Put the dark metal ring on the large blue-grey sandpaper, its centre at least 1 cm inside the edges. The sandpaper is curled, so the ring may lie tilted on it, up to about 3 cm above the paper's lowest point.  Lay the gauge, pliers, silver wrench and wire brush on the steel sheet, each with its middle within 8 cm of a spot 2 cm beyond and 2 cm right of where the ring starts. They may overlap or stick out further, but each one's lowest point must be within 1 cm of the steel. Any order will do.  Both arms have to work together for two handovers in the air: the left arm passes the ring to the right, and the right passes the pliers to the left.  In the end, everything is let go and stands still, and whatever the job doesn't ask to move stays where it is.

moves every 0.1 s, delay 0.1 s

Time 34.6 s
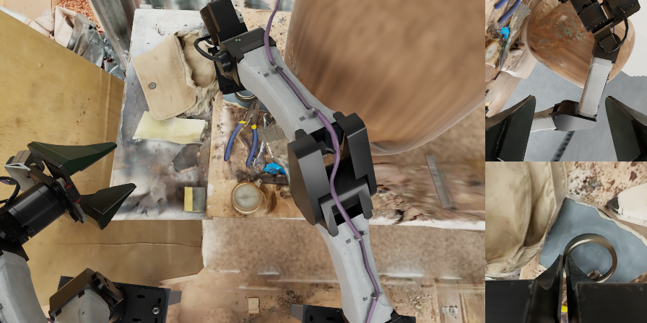C571 R502688357493590542598498521003 L461640296560534572483417553078

R493498514504500503497
R493498514504500503497
R493498513504500503497
R493498513504500503497
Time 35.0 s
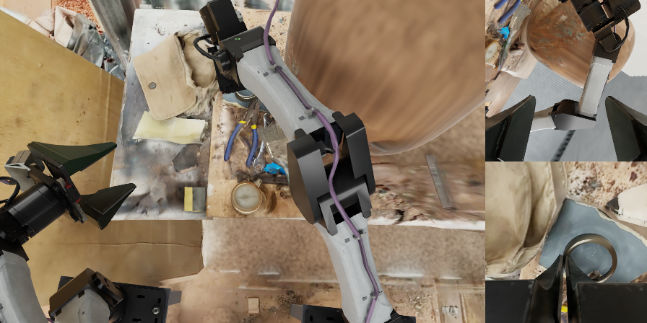C571 R502688357493591542598498521003 L461640296560534572483417553078

R493498513504500503497
R493498513504500503497
R494499512504500503497
R495499509503500503497
R495499508503500503497
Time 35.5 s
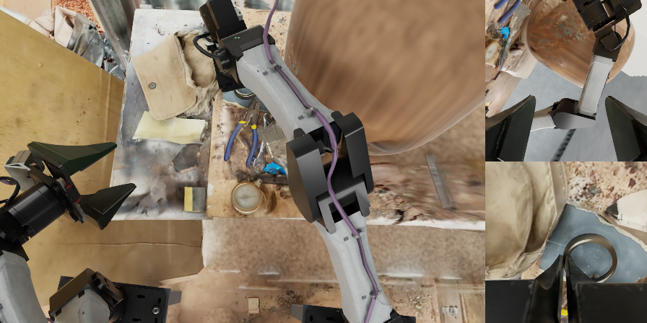C571 R502688358493590543598498520003 L461640296560534572483417553078

R495499508503500503497
R496499507502500503497
R496499505
R497500501
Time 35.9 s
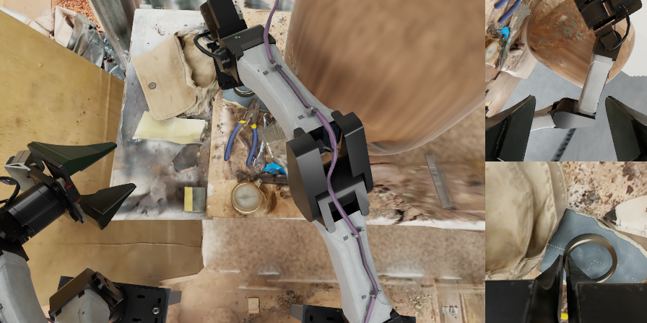C571 R502688360492589545598499520003 L461640296560534572483417553078

R498500499
R498500498
R499500497
R499500496
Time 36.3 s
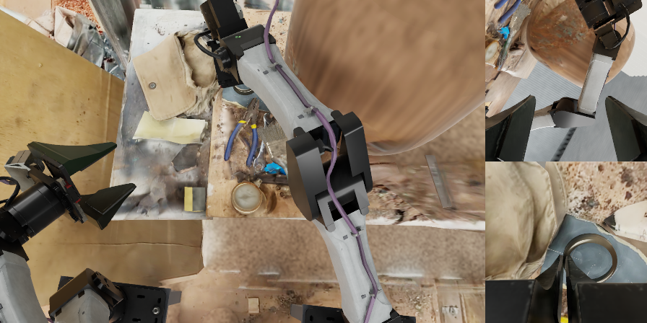C571 R501688361491588546598499520003 L461640296560534572483417553078

R499500496
R499500496
R499500496
R499500497
R499500497
R499500497
R499500497
R499500497
R500500497
R500500497499500500518
R500500497499500500518
R500500497499500499514
R503500499
R504500499
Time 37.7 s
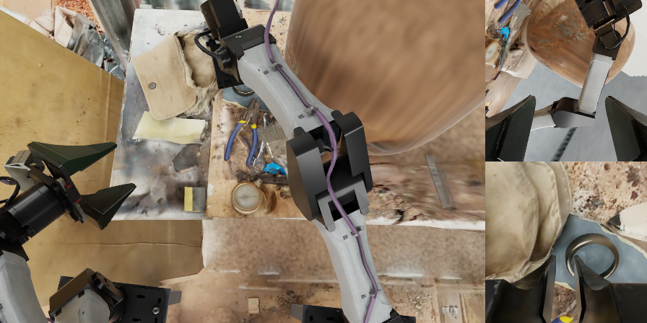C571 R500688360489589545598501521020 L461640296560534572483417553078

R504499501
R503489501
R502479501
R503464500503504499500
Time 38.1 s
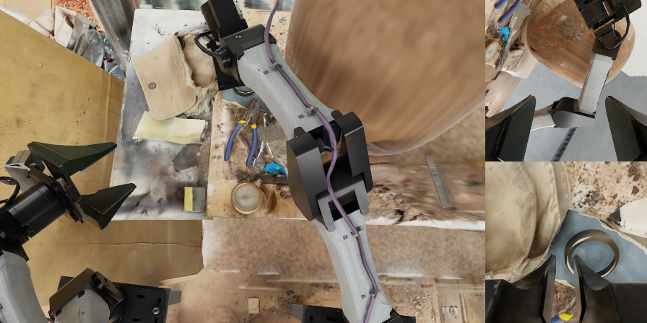C571 R501687359490590543598501521020 L461640296560534572483417553078

R503453499505507499500
R508460491507514498500
R511460486511519497500
R511462482514523497500
